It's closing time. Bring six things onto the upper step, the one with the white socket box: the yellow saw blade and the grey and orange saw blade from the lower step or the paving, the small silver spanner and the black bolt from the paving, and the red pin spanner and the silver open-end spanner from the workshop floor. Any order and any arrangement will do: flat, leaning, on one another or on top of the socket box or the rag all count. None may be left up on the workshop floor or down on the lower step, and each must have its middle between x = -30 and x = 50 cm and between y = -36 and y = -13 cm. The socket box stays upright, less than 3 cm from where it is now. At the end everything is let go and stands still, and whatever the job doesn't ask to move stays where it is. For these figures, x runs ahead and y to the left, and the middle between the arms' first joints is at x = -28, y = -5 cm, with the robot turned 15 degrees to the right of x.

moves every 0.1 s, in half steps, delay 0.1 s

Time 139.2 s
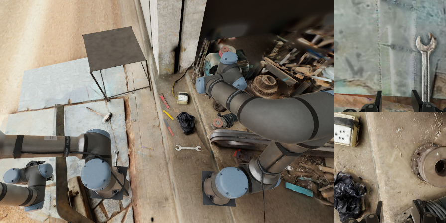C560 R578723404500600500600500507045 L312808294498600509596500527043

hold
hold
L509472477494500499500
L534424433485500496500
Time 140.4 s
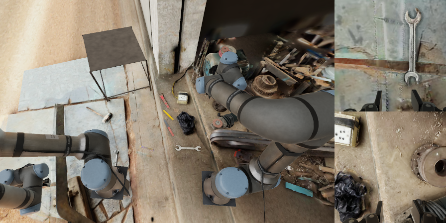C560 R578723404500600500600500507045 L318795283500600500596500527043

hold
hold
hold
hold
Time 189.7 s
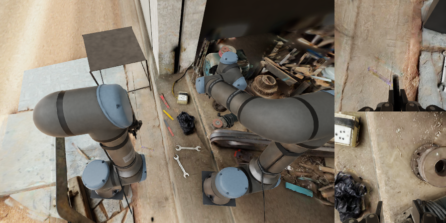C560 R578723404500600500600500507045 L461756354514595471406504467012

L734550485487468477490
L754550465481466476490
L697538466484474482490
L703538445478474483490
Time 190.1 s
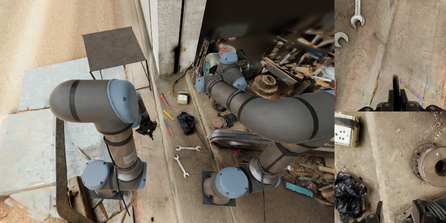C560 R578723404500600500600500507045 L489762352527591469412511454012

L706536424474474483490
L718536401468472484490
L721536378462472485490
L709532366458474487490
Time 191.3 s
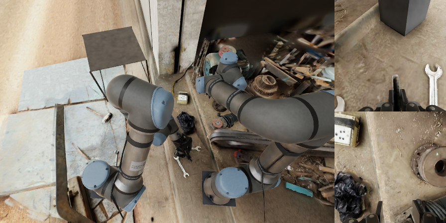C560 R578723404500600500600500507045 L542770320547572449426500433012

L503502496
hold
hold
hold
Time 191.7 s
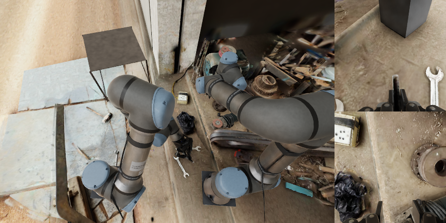C560 R578723404500600500600500507045 L543770320547572448426500433012

hold
L500510502
L500518502
L500522502
L500524504
L500524504
L500522504
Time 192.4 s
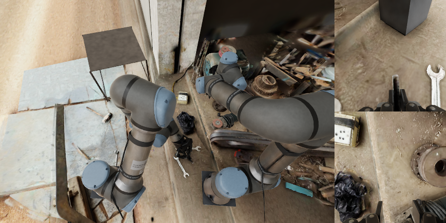C560 R578723404500600500600500507045 L543773320547572448426500433012

L500520504
L500520504
L500514502500500500514
L500510502500500500513
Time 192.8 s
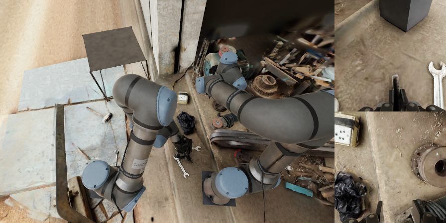C560 R578723404500600500600500507045 L543775320547572448426500433012

L500506502500500500513
L500502502500500500513
L500500504502500500512
hold
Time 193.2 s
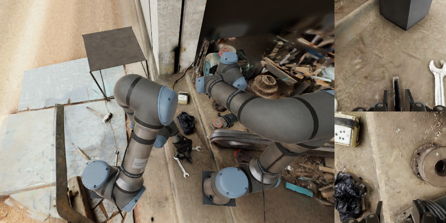C560 R578723404500600500600500507045 L543776320547572448426500433025

hold
hold
hold
hold
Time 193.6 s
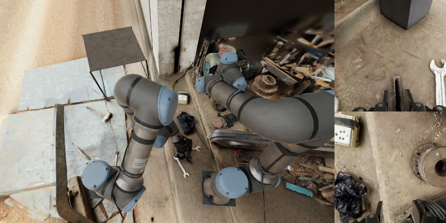C560 R578723404500600500600500507045 L543776320547572449426500433025

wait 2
L500490500
L500480500
L500470498
L500464498
L496460500498500500518
L494460503498500500518
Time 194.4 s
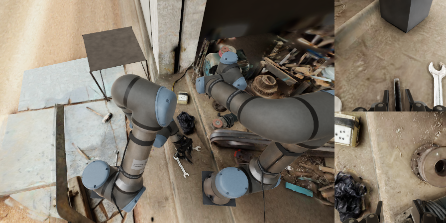C560 R578723404500600500600500507045 L543772320547572449426500433025

L491460509498500500518
L487462512500500500518
L486462514500500500510
L484464516
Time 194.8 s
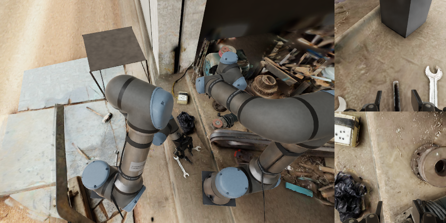C560 R578723404500600500600500507045 L542767321547572449426500433043

L484464518500502500540
L484464518500502500540
L484464518500500500540
L484464520500500500540
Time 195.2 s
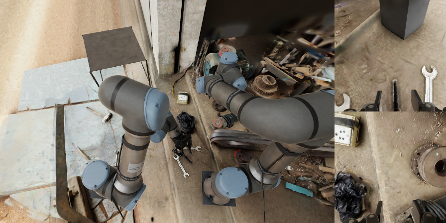C560 R578723404500600500600500507045 L540763323547572449426500433053

L484466518500500500534
L484468518500500500518
L488476514
L491484509
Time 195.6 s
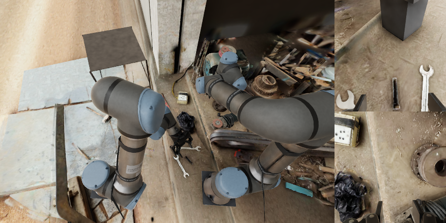C560 R578723404500600500600500507045 L538759326547572449426500433085

L495492505
L498496502
hold
hold
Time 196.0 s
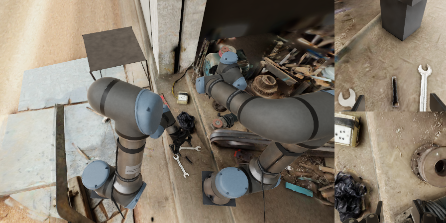C560 R578723404500600500600500507045 L537758326547572449426500433087

hold
hold
hold
hold
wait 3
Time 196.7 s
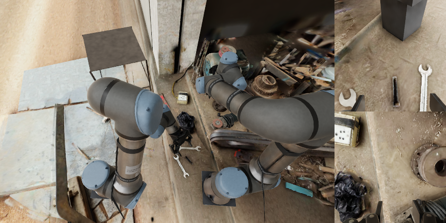C560 R578723404500600500600500507045 L537758326547572449426500433087

hold
hold
hold
hold
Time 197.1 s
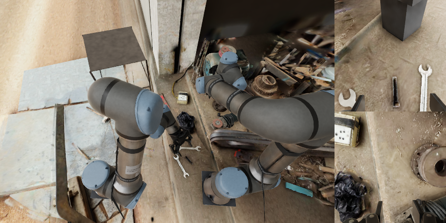C560 R578723404500600500600500507045 L537758326547572449426500433087

hold
hold
hold
hold
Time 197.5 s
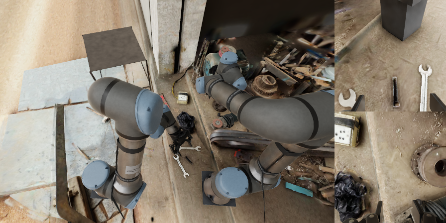C560 R578723404500600500600500507045 L537758326547572449426500433087

done
